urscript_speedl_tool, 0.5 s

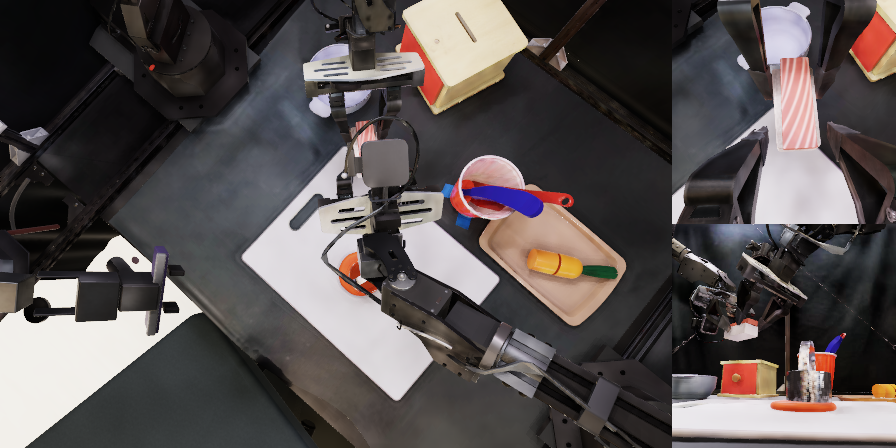R 37 551 151, -9 62 78, 99 0 12, 45. L 30 559 196, 5 84 -55, -99 -2 -12, 35. Camera 705, -2 99 13, 100 2 0

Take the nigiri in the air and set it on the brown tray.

speedl(in_tool([-0.004, 0.002, 0.025, 0.00, 0.00, 0.00]), a=5) # right
rq_move(28) # right
speedl(in_tool([0.000, 0.000, 0.000, 0.00, 0.00, 0.00]), a=5) # left
rq_move(255) # left
